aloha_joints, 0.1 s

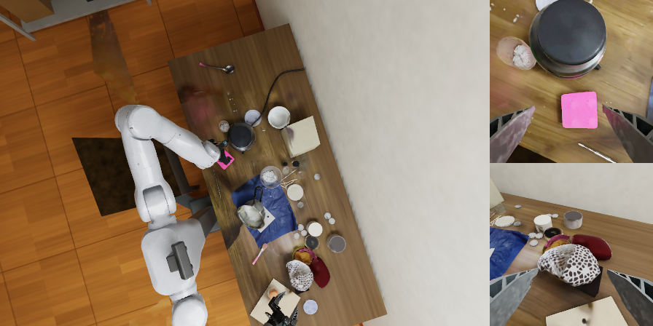R joints -15 22 -21 -111 70 1 18, 346 -413 192, 75 28 -61, 35 -94 0, 82. L joints 110 27 -67 -134 -146 -1 38, 256 334 125, 23 10 -97, 43 -90 1, 81. Camera 324 181 1450, 2 5 -100, 95 -31 0
[1.919, 0.467, -1.166, -2.336, -2.553, -0.017, 0.671, 0.98, -0.261, 0.393, -0.362, -1.933, 1.226, 0.015, 0.312, 0.99]

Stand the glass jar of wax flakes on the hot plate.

[1.899, 0.524, -1.086, -2.285, -2.441, 0.063, 0.530, 1.00, -0.261, 0.393, -0.362, -1.933, 1.226, 0.015, 0.312, 0.99]
